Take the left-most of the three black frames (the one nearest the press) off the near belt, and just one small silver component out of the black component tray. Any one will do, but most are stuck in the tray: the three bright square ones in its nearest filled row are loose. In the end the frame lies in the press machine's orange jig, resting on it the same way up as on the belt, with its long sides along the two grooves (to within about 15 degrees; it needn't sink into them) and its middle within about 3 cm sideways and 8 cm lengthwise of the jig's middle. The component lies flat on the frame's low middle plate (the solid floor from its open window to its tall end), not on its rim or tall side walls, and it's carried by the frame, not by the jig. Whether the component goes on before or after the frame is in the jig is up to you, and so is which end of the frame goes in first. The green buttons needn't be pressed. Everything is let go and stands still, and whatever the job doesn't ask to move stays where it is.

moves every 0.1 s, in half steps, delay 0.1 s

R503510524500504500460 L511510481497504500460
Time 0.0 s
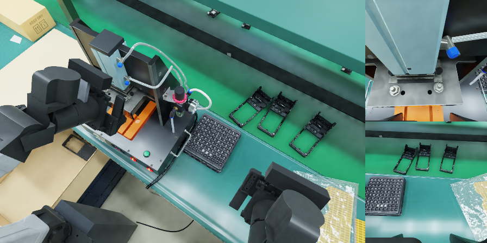C564 R549631265536568564587501450074 L459631317539567563585500447073

R505522546501506498460 L523522462495506503460
R510542589501512498465 L533534441490508505460
R518564622500520500487 L540550424486510507473
R525578641500526500506 L539564422484508510495
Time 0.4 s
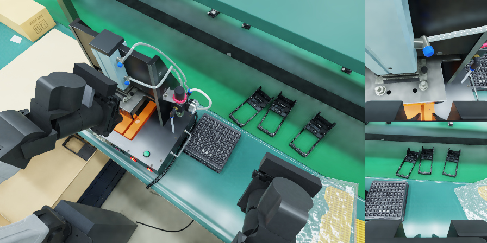C564 R548633273537567565587501450023 L463631312543567561582500442015

R531576647504530498500 L539570425484506510500
R533566648507534495500 L544566432486506509500
R534560649511534494500 L551562438489506509500
R533562651511534494500 L555554452492506506500
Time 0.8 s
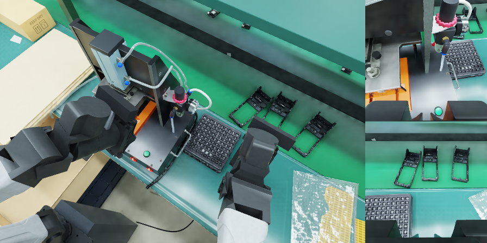C564 R551645296542568560581501442024 L472637300546571554576499435011

R530572645508534494500 L557552462495506506500
R533582635504530495500 L545554476493502508500
R535594624503528497500 L536552481493502508500
R542602595498522499500 L518544489493498508500
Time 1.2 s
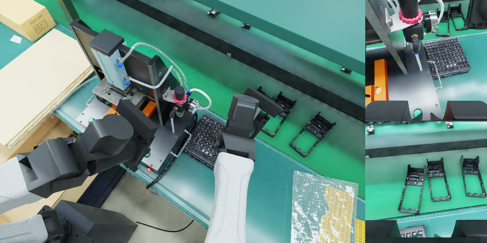C564 R556655324552563558573502432024 L483640293550571550571499430011

R546606572496518499500 L505538494496496507500
R543602548494512500500 L498536496496496507500
R538596538494508500500 L497536497496496507500
R534582525494506500500 L495538496495498509500
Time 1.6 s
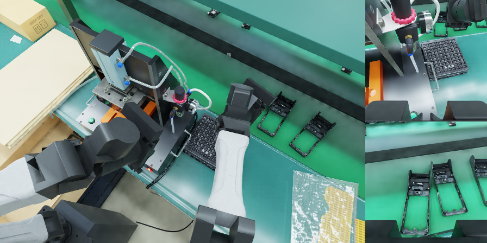C564 R560665335555562556570502429024 L484640293550570550572499430011

R534572519494506500500 L494538495493498508500
R523558507494506500500 L495534493493498508500
R516548500494504500500 L498522496495500506500
R508546494492504501500 L500510497
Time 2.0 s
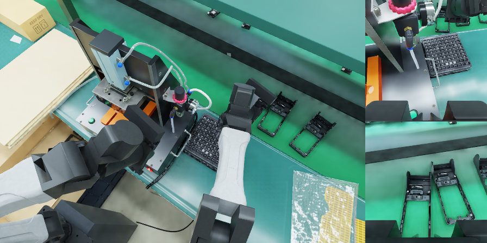C564 R563670339556561556569503428024 L483645293548573549572499431011

R508546494492504501500
R507546492492504501500
R508548491490504502500
R506548490490504502500
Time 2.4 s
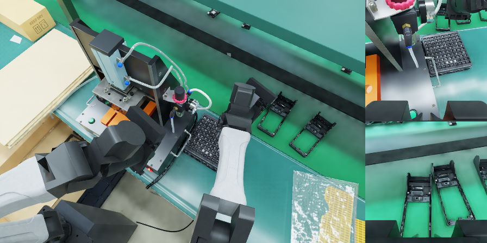C564 R564670339556561556569503428024 L483645293547573549572499431011

R505534491493502502500
R504514493
R502498494
R501496496
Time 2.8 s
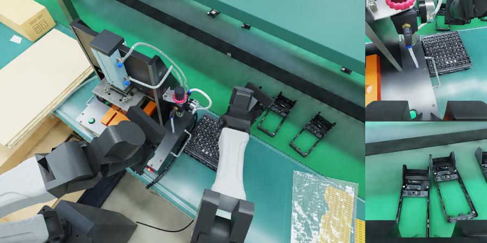C564 R564676339556563553569500427024 L483645293547573549572499431011

R498496496
R497496497
R497496497
R498496496
R498496496
R497498497
R498498496
R498494499
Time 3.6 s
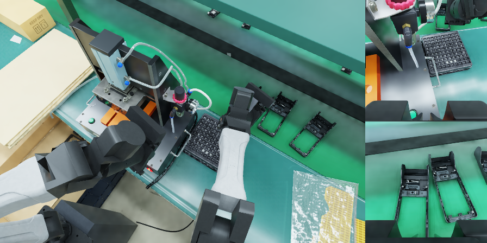C564 R565677338556564553568500427024 L483645293547573549572499431011

R500492500
R500488503
R500488503
R509500511504502498500
R518514519505504497500
R521526521504504498500
R524538524504504498500
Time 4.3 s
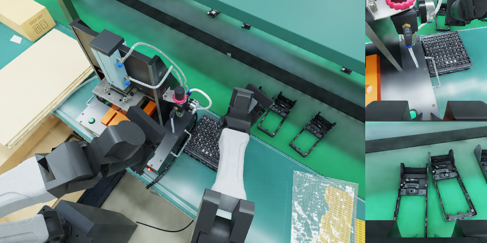C564 R565677338556564553568500427024 L483645293547573549572499431011

R520550520
R511564512497502500500
R506560508
R503550508
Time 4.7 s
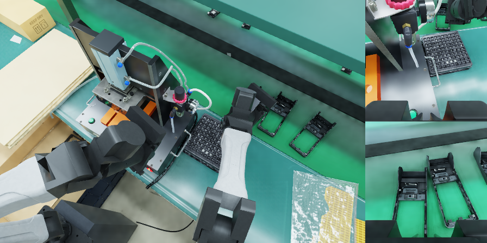C564 R567679339557563553567501426024 L483645293547573549572499431011

R503540508
R505536510
R505538510
R503538508
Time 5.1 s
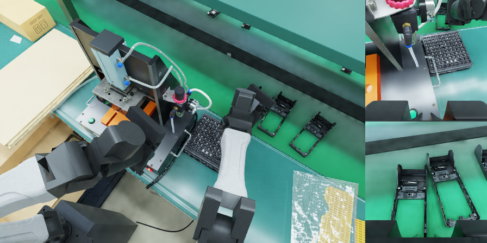C564 R567680339557563553567501426024 L483645293547574549572499431011

R503532508
R503518505
R502500507
R502494504
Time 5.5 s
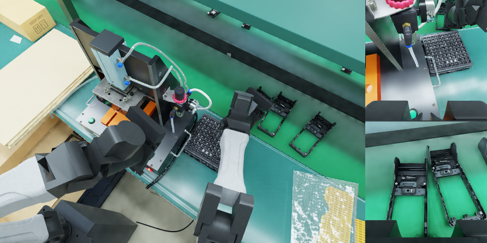C564 R567685340557564552567500426024 L483645293547574549572499431011

hold
hold
hold
R500500500500500500476
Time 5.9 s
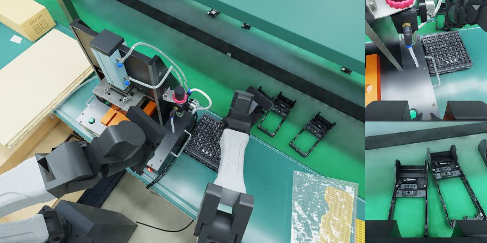C564 R567684340557563552567500426024 L483645293547574549572499431011

R500500500500500500476
R500500500500500500489
hold
hold
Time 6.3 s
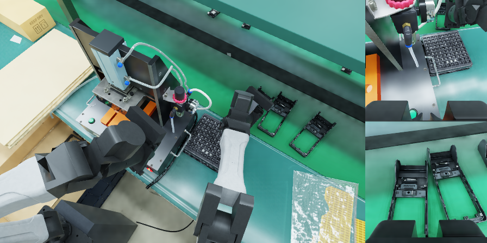C564 R568684340558563552567500426003 L483645293547574549572499431011

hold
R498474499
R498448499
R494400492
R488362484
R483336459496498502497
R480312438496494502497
